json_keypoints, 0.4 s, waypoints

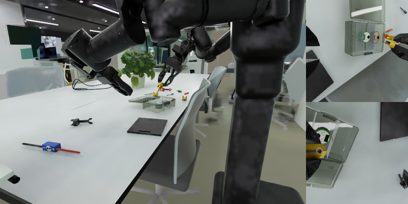R 399 -31 141, 44 37 -82, 89 -5 45, 24. L 476 201 131, -42 -60 -68, -89 43 18, 22. Camera 89 833 297, 38 -89 -28, -92 -39 -1
{"right": {"points": [346.8, -75.6, 239.2, 379.5, -29.9, 130.9, 418.6, -32.2, 150.6]}, "left": {"points": [526.9, 273.1, 213.1, 457.6, 210.3, 135.1, 494.6, 192.5, 127.7]}}

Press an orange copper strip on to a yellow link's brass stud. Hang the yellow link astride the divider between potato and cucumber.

{"right": {"points": [363.2, -63.8, 242.7, 389.5, -32.3, 128.8, 419.3, -36.9, 138.8]}, "left": {"points": [527.8, 273.2, 214.0, 458.5, 210.8, 135.6, 496.1, 192.8, 128.1]}}
